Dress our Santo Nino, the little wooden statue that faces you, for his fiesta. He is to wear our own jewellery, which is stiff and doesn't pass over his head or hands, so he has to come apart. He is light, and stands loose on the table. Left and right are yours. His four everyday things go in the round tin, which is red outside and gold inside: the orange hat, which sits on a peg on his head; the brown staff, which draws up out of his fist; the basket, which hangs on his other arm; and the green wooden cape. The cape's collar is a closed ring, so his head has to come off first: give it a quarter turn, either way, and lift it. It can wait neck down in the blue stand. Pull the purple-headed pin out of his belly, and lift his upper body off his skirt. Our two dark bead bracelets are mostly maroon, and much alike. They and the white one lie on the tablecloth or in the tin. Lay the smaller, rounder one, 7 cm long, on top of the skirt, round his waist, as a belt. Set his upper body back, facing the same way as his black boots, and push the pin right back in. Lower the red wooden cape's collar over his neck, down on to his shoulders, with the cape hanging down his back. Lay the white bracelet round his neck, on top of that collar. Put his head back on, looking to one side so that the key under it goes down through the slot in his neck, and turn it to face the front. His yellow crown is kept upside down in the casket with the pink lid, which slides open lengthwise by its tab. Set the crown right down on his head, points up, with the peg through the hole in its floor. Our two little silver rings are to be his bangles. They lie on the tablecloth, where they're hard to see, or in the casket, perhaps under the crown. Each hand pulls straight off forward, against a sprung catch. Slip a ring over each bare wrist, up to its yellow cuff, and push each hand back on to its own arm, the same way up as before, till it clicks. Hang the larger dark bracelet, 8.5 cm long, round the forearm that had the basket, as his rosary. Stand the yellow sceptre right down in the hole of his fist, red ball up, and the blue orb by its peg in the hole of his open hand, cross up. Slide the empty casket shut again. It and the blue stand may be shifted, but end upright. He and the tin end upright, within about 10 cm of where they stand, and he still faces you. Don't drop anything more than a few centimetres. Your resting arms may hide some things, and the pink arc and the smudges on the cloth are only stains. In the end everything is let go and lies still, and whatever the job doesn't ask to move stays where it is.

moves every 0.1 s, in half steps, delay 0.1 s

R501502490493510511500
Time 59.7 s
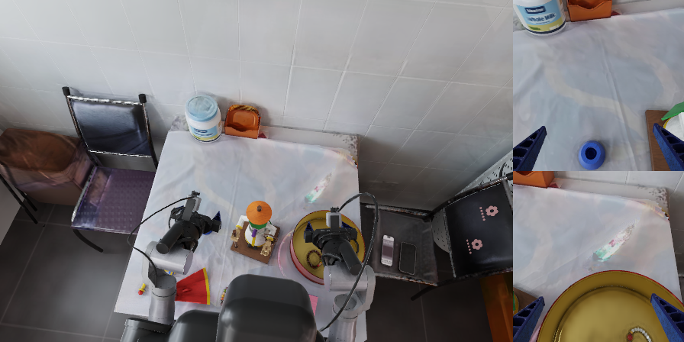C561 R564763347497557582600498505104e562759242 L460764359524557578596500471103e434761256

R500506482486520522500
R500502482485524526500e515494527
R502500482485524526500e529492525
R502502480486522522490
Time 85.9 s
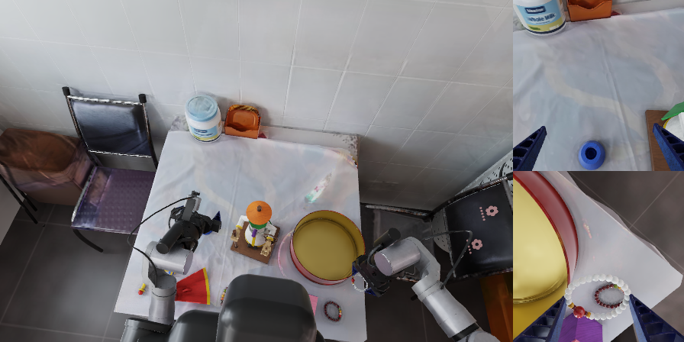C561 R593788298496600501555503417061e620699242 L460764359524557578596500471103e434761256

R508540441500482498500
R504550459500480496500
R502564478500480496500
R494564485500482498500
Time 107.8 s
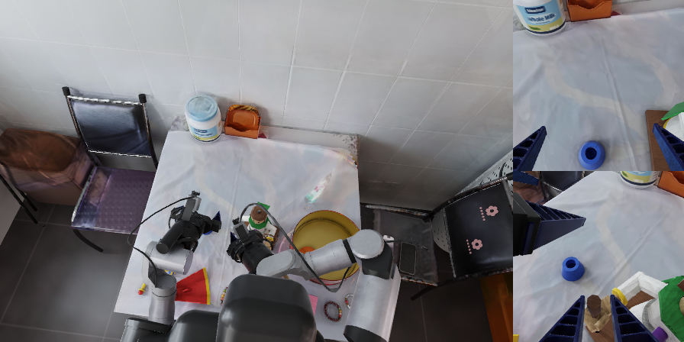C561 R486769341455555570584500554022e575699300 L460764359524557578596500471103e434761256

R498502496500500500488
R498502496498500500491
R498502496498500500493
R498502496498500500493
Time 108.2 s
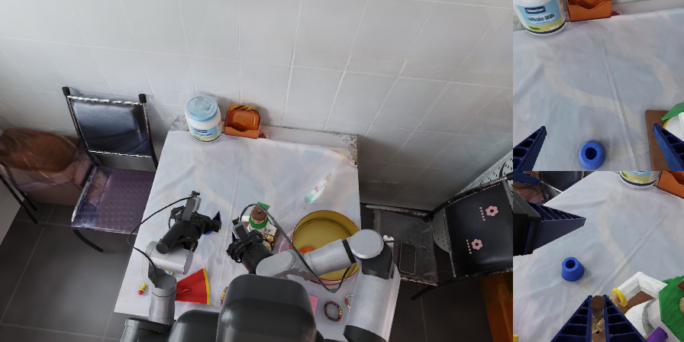C561 R485769341455555571584499554012e574699300 L460764359524557578596500471103e434761256

R498502496500500500495
R498502496500500500495
R498502496498498500504
hold
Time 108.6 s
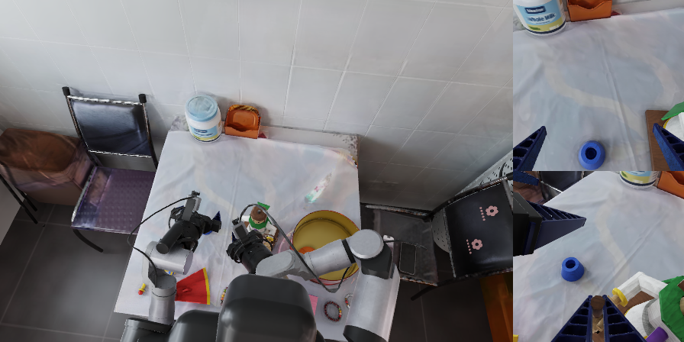C561 R485769341454555570584499555012e574699300 L460764359524557578596500471103e434761256

hold
hold
hold
R500472498 L508498499496510498500
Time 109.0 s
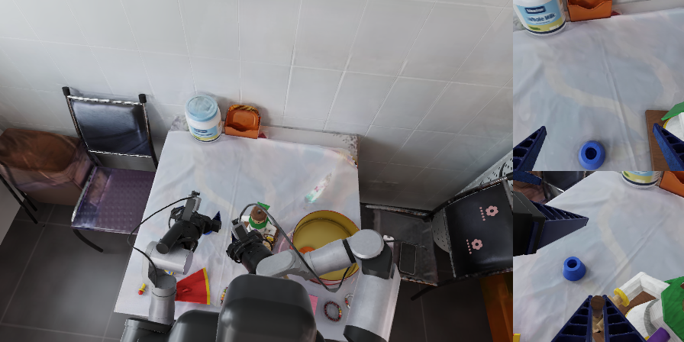C561 R485769341454555570584500555012e575697300 L460764359524557578596500471103e432760257

R500442498 L518494496490520497500
R496428500 L514492499490520499500e438480545
R496428500 L514490501490520499492e430474546
R498424500e512464495 L516494498490524499492
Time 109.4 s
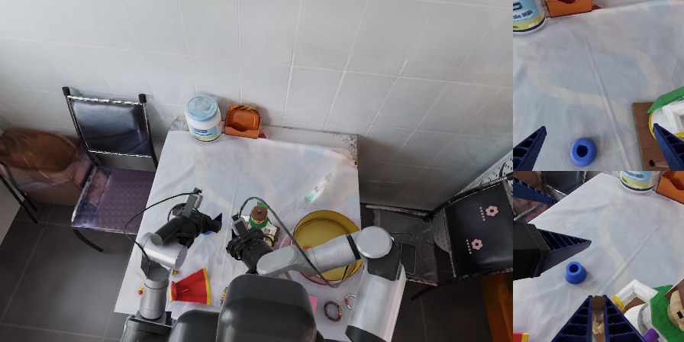C561 R486758340455556569584500554012e576689299 L464763358536563569590496456100e425757264

R496428500e511470493 L516492500490522499495
R496430500 L514494501488520499500
R496426500 L520490498488522499500e467470546
R496426500 L516492498490520499500e462468540
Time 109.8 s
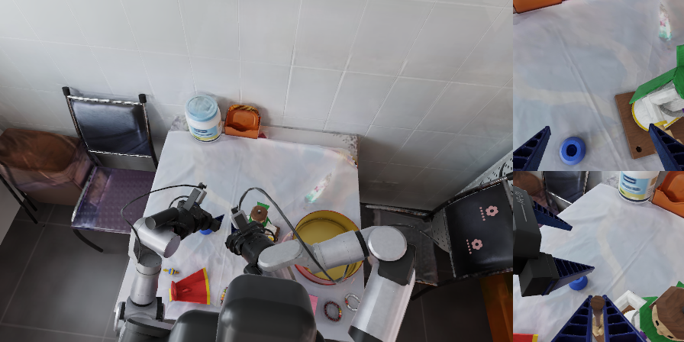C561 R486744340455556569584500554012e578681298 L468761357548567556581490443095e419752273

R498428500 L518494498488520501500
R502426500e513466487 L524492497486522501500
R502432500e511474489 L520490500488520501500
R530462499496504500500 L518492498488518501493e472458541
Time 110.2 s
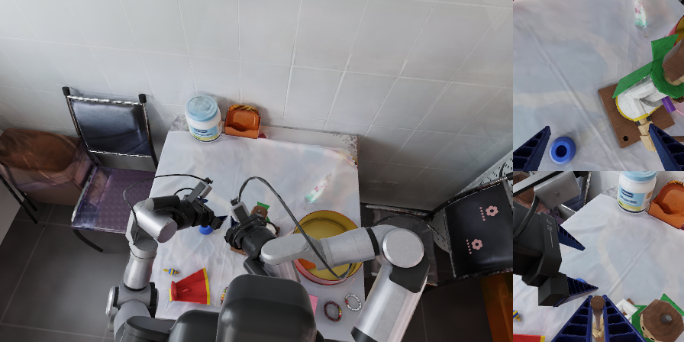C561 R486730340455556569584500555012e582673294 L472759357555572542572485432095e415745282

R558486500492508497500 L522492496486520503493e468450544
R568494501491508495500 L520494498486520505500
R566496499491506495500 L524492495486518505500
R568500499490506497500e550502463 L524490495485518506500e495450547
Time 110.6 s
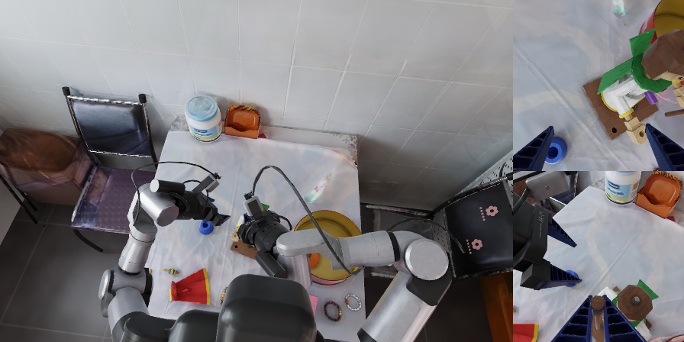C561 R500729340461562567587501550012e590670288 L477758355558577527563480425089e412737291

R570500499490506497500e550506463 L524490495485518508500e491440549
R544502497494506497500 L510496503493510507500
R542502498494506497500 L516494498491508507491
R558506496489506495500 L520492496487510513491
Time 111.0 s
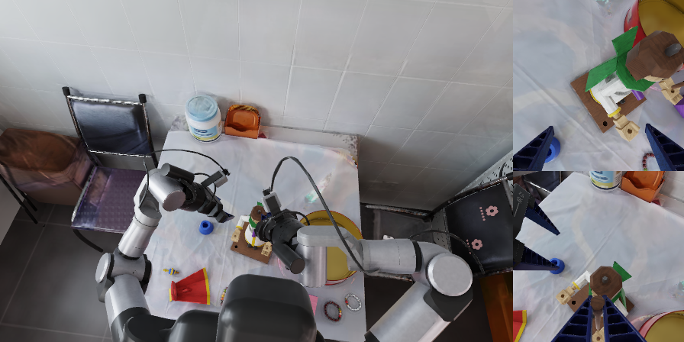C561 R511730339465568564589502546012e598669281 L480757355556582515556476421085e413728299

R572504500491508495500 L528488495486512516495e517436546
R544502501496504496500 L520494496491506509500e497446528
R544504497494506497500 L512494503493500513500
R560508496491508495500 L520494496488500517500
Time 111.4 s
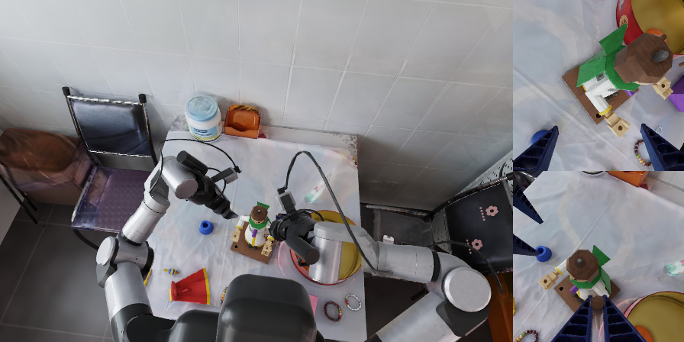C561 R523731338470573561590501543012e603668275 L484755354548587505555475420080e417718307

R574510498491510493500 L528488495488502519500
R548508497493506495500 L516494498493500513500e516452522
R546512499494506497500e516512482 L518492500495496513500e510448519
R560520496491508495500e520516478 L516492500494490519500
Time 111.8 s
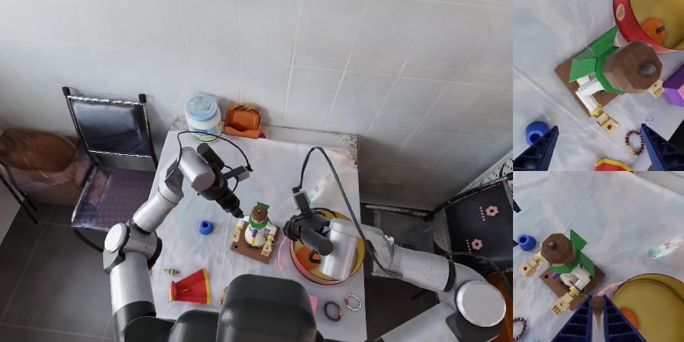C561 R534733338476577558592500539012e607668269 L488753353538592500559476423080e424711312

R570522497489510493500 L530486495492492519500
R542514498494506497500 L516492498495494513500
R542520502494506497500 L516492500497490512494e521458512
R554532500492506497500 L518492498496484517494e530450513
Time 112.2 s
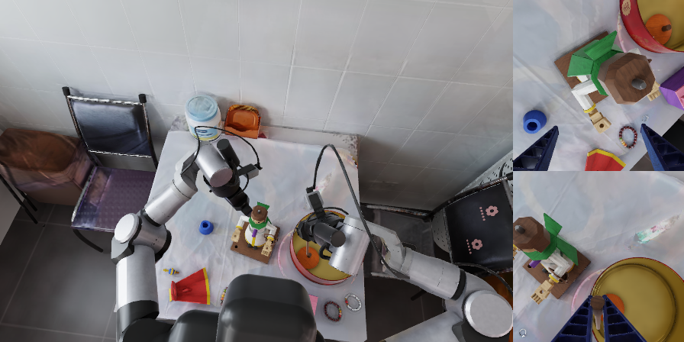C561 R545737337481581555594499534012e611670264 L493752352528596497566479428077e432704315

R564538499490508497500 L524488499496486517500
R542526498494504497500 L516494498497492510500
R538530500494504497500 L516494498499488510500
R548540501492504497500 L518492498499482514500e531460505
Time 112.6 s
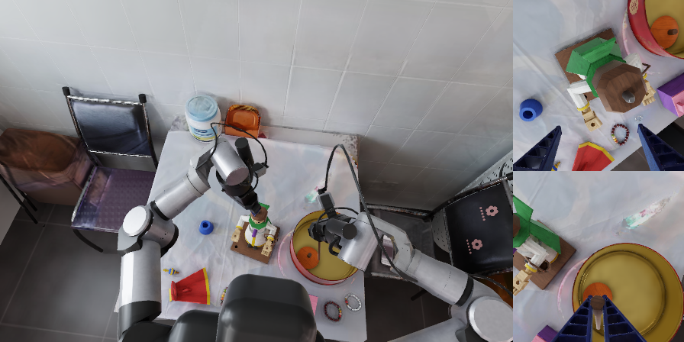C561 R555743337484585551595499531012e613671261 L497750352519598498575484435074e438697317

R561548502490508497500 L526488495497482514500e538452502
R538530500494506499500 L510492503499488510500
R534532500494504499500 L512494499501488508500
R544544501494504499500 L516494496499482510500
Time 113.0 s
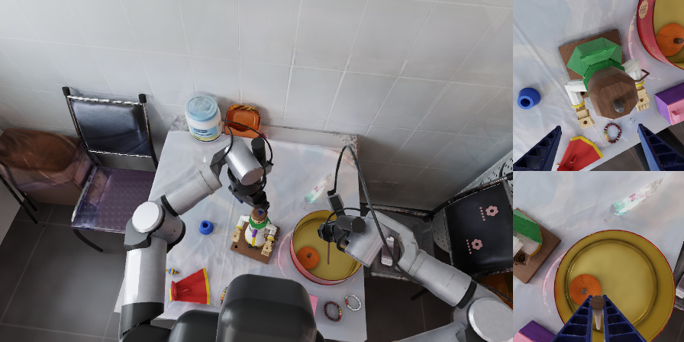C561 R564751337487587547596499529012e614673260 L501748351512599499583489445074e445690317

R556554500490506499500 L524490497499482512500e544462495
R536534502494504499500 L512494501501486508500e526464495
R534534502494504499500 L511492505503486510500
R543544504494502499500 L516492498501480512500
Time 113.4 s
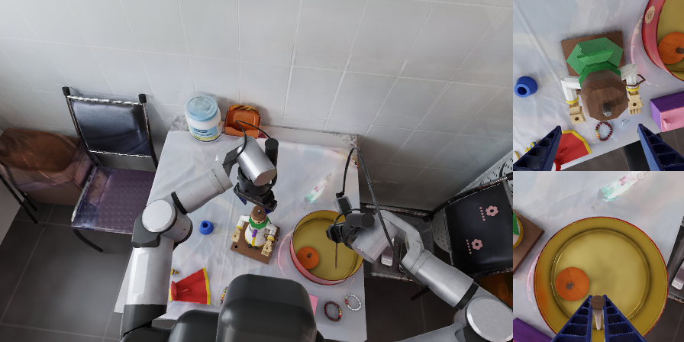C561 R573759338489590543597499526012e615676259 L504747351505600499589495455074e452686316

R550554501492506499500 L524488495501480512500
R544558499492506499500e503532508 L510494501501488506500
R540562500492504499500e503534510 Le506478495
R528542501494502499500 L496500502e498478496
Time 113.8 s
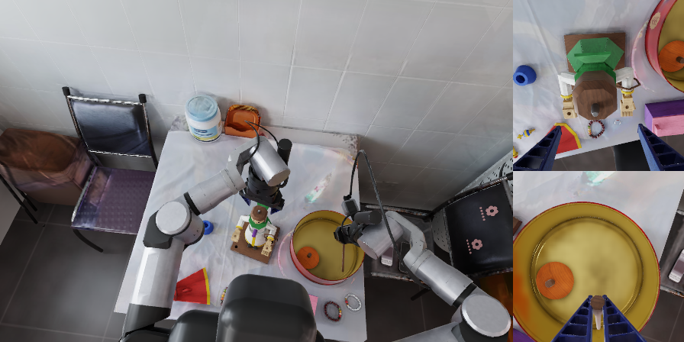C561 R582771338491592538597500523012e615680260 L508746350501600499593499462074e458683315

R512542501 L495498507
R502554500
R496560519
R492552543
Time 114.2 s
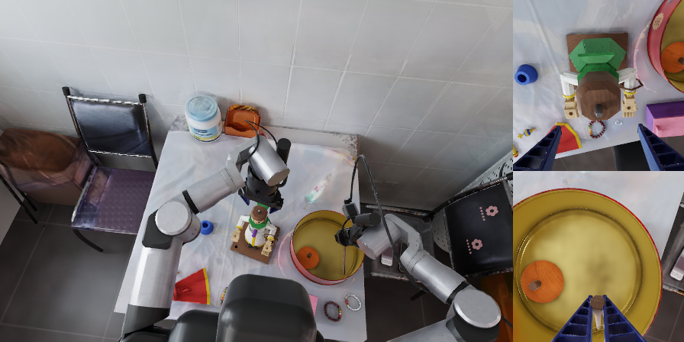C561 R583780340491593537597500522012e614685264 L507746351500600500593500463074e458681315

R494534537 Le502482496
R495538533 Le502480496
R492550541 L495498507
R493540531
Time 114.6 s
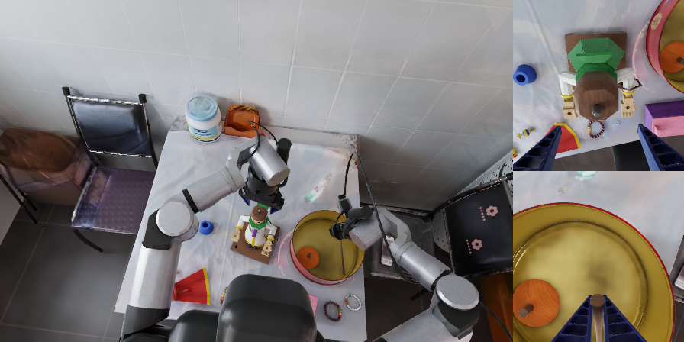C561 R581789348491593537597501523012e610692271 L507746351500600500593500463074e458679314

R497544526
R497556530
R496548521e480544518
R500548516e481544514
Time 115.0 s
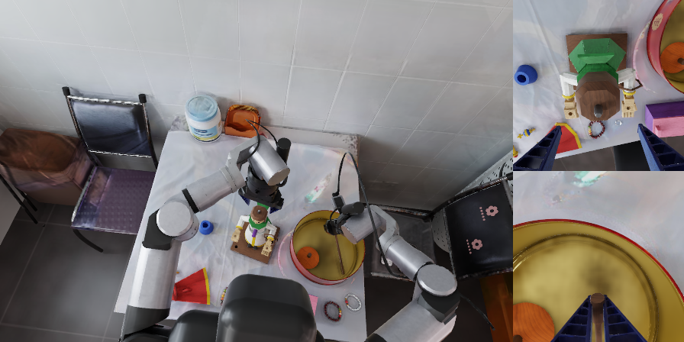C561 R580798354491593537597500523012e605700277 L507746351500600500593500463074e458678314

R498552518 Le502484496
R497550514 Le502482496
R501528508 L492498505
R500524504
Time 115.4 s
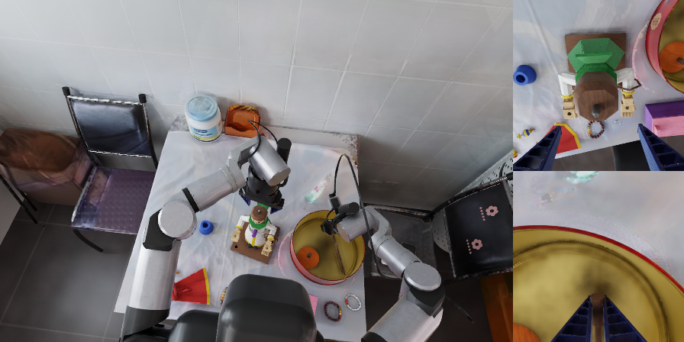C561 R580806357491593537597500522012e602706280 L507746351500600500593500463074e458677314

R498526504
R498528502
R498524502
R498520500
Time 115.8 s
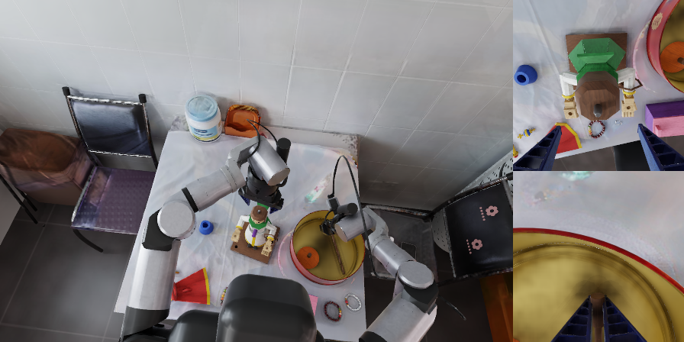C561 R580811358491593537597500522012e600709281 L507746350500600500593500463074e458677314

R498516500
R498514500
R498514500
R498514500 Le506490495
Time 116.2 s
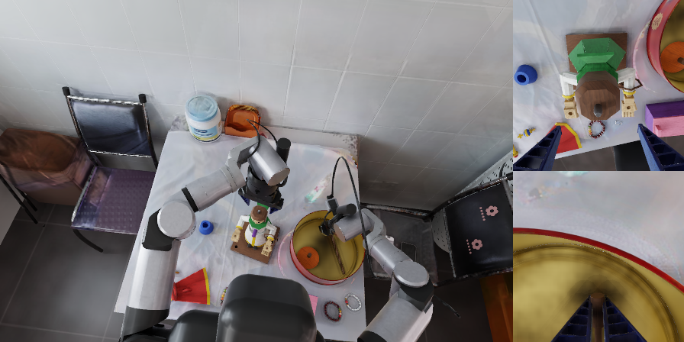C561 R580813358492593537597500522012e598711282 L507746350500600500593500463074e458676314

R498512500 Le506488495
R498508500500500500515 L496498504
R498504498500500500515
R498502498500500500510
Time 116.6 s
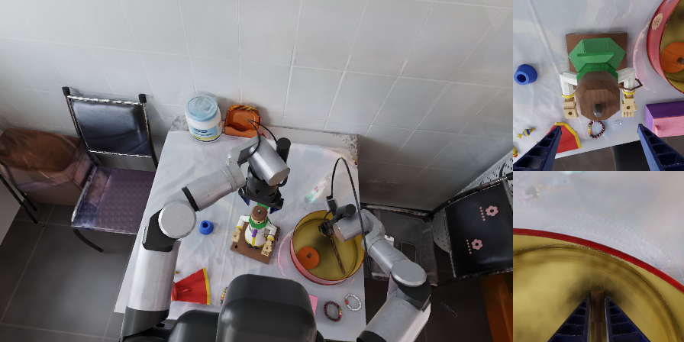C561 R579815359492593537598500522025e598712282 L507745351500600500593500463074e458675313

hold
hold
hold
hold
hold
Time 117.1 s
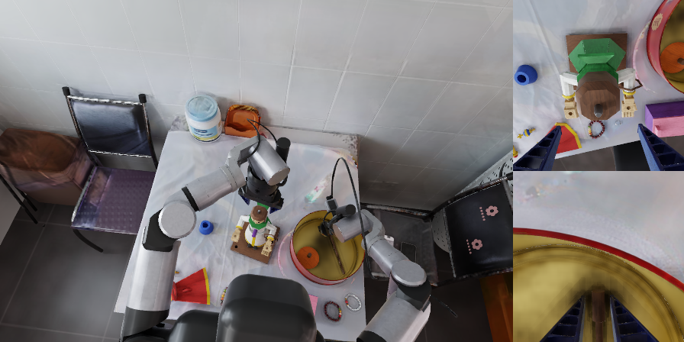C561 R579815359491593537598500522026e598711282 L507745351500600500593500463074e458675313

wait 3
R500476500 L500522500500498502500
R500454500 L500542500500494502500
R502462504 L496536498
R498466504 L496528498
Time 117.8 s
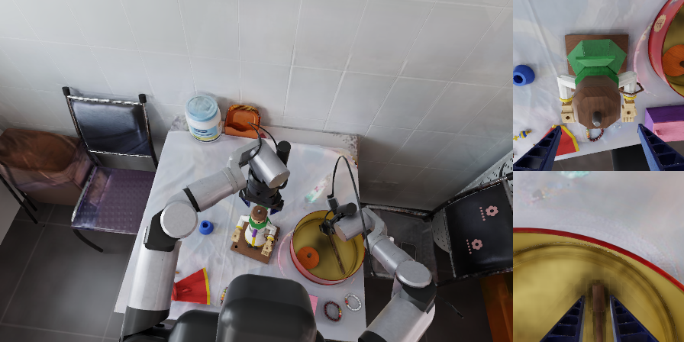C561 R579809358491593537598500522026e600708281 L507751350500600500594500465074e458677314

R498464500 L498528502
R500462504 L496530502
R498474502 L498522500
R498486502 L498520500
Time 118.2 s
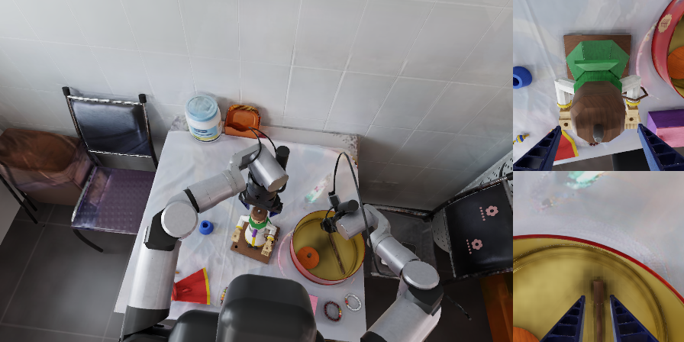C561 R579803358492593537597500522026e602705281 L507755350500600500594500465074e458679314

R498494502 L498520500
R500496502 L498518500
R500496502 L498516500
R500496502 L498514502
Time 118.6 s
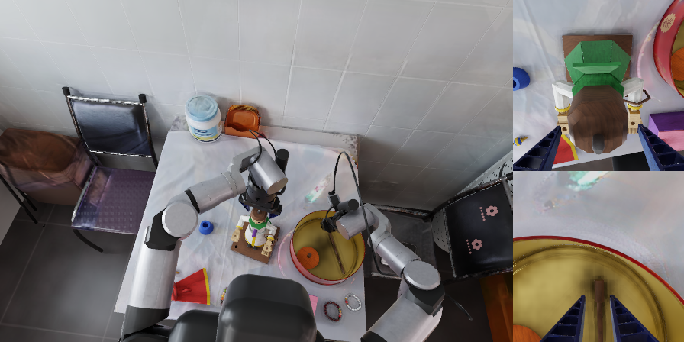C561 R579803358492593537597500523026e602705280 L507758350500600500594500465074e458681315

R500496504 L498516502
L498516502
L498510500
L498504500500498500460
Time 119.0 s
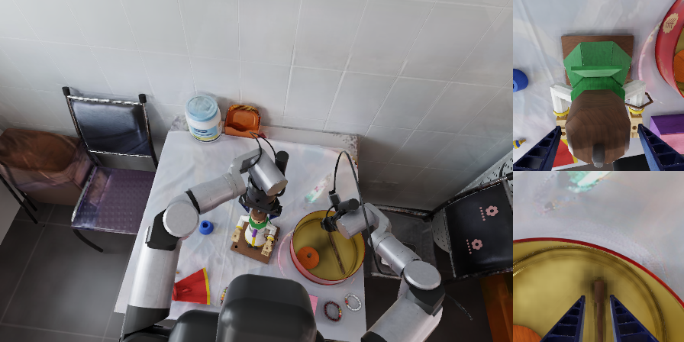C561 R579803358492593537597500522026e602705280 L507761350500600500594500465074e458682315

L498502502500498500460
L498502502500500500460
L498502500500500500460
L500502500500500500460
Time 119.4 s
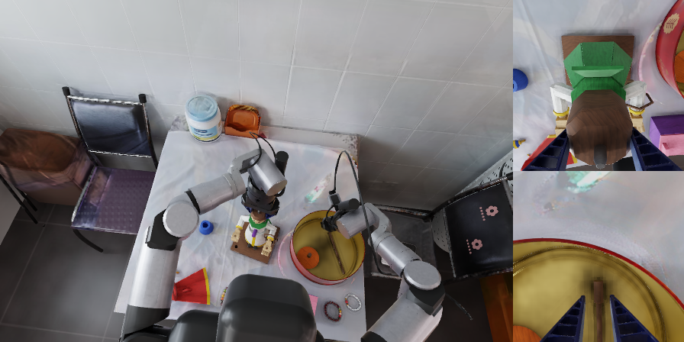C561 R579803358492593537598500522026e602705280 L507761350500600500594500466053e457682315

L500502500500500500460
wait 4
L498502500500544500490
L498502500500590500490
L500502500500602502490
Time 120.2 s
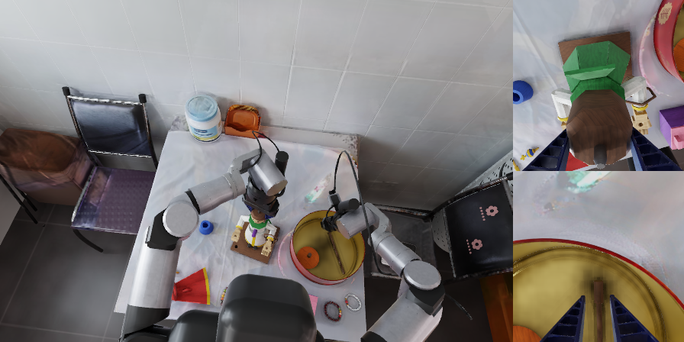C561 R579803358492593537598500522026e602705281 L507761351500600500577500436053e458682315

L500502500500600502490
L498502500500600500490e490516505
L498502498500602500490e485518506
L500502498500602500490
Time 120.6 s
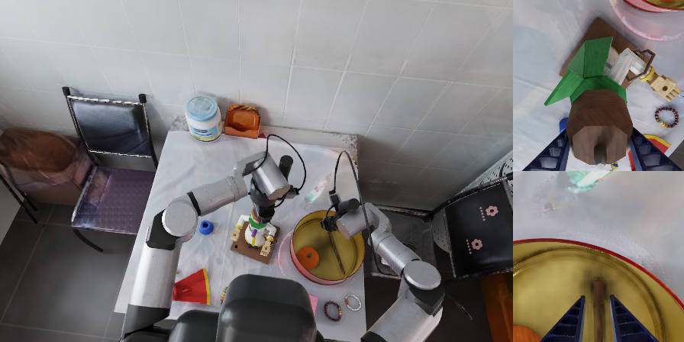C561 R579803358492593537598500522026e602705281 L507761351500600500509500400053e457684315

L498502500500602500490
L498502502500556500490
L498502500500510500490
hold
